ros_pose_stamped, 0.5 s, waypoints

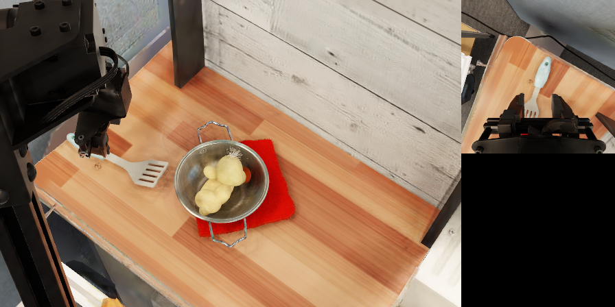R 212 213 52, 1 -1 -100, 89 45 0, 35. Camera -7 -111 618, 42 31 -86, 59 -80 0
pose: {position: {x: 0.2117, y: 0.2134, z: 0.0521}, orientation: {x: 0.523, y: 0.852, z: -0.005, w: 0.006}}
gripper: {position: 0.0347}

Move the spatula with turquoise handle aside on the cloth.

pose: {position: {x: 0.2071, y: 0.2351, z: 0.0345}, orientation: {x: 0.587, y: 0.810, z: -0.007, w: 0.004}}
gripper: {position: 0.0337}
